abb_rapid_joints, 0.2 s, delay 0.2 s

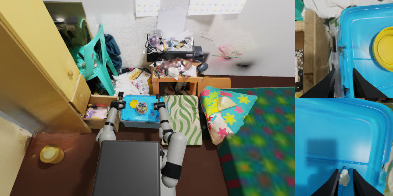R joints -15 -8 -3 -66 -7 52 -6, 588 -113 16, 49 9 -87, 18 -98 0, 20. L joints -12 17 -8 -88 22 58 3, 572 220 71, 56 -5 -83, -11 -99 -1, 24. Camera -166 -32 1327, 54 1 -84, 3 -100 0
T_ROB_R: MoveAbsJ [-14.8,-7.9,-3.4,-65.9,-7.0,52.3,-5.7], vmax, fine, tool0;
T_ROB_R: g_MoveTo 19.9;
T_ROB_L: MoveAbsJ [-12.0,16.7,-8.0,-88.2,21.9,57.8,3.2], vmax, fine, tool0;
T_ROB_L: g_MoveTo 23.9;

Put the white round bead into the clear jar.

T_ROB_R: MoveAbsJ [-14.5,-7.8,-4.2,-68.2,-7.0,54.4,-5.9], vmax, fine, tool0;
T_ROB_R: g_MoveTo 5.7;
T_ROB_L: MoveAbsJ [-11.7,16.9,-8.2,-88.8,22.0,57.0,2.6], vmax, fine, tool0;
T_ROB_L: g_MoveTo 24.2;
